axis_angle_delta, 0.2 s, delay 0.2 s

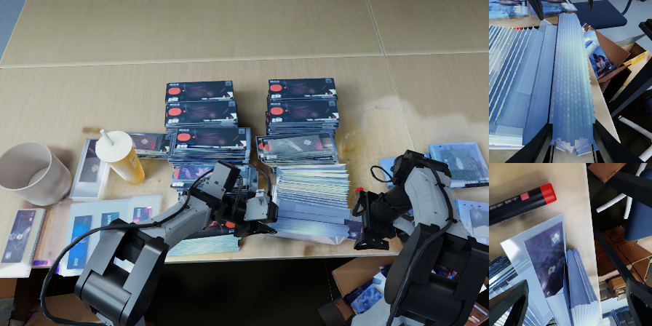R 258 -291 81, -13 34 -93, -96 20 21, 91. L 281 -80 75, -15 -83 -53, -99 16 2, 34. Camera 28 -12 881, 47 0 -88, -3 -100 -1

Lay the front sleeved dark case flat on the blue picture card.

right position: 0.5 -1.3 -0.2; rotation: 0.97 0.23 0.10 3.8; gripper: 9.0
left position: 0.0 0.0 0.0; rotation: -0.81 -0.57 -0.12 0.1; gripper: 2.7
